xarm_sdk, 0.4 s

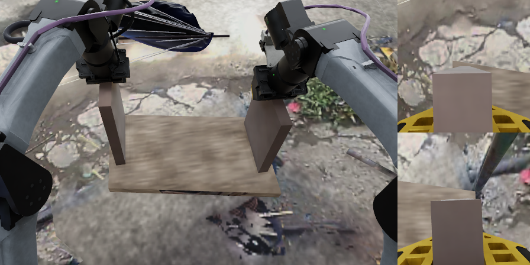R 457 -140 184, 40 14 -91, 15 -98 -9, 24. L 479 214 210, 39 15 -91, 15 -98 -10, 24. Camera 3 -1 704, 55 2 -83, 1 -100 -2
right.set_servo_cartesian([457.1, -139.7, 184.2, -174.4, -24.3, 6.4])
right.set_gripper_position(220)
left.set_servo_cartesian([479.4, 214.5, 209.7, -173.9, -24.0, 6.2])
left.set_gripper_position(220)

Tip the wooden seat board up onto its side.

right.set_servo_cartesian([440.8, -142.3, 201.0, -173.8, -29.6, 6.1])
right.set_gripper_position(0)
left.set_servo_cartesian([461.0, 210.9, 232.5, -173.5, -29.4, 5.5])
left.set_gripper_position(0)
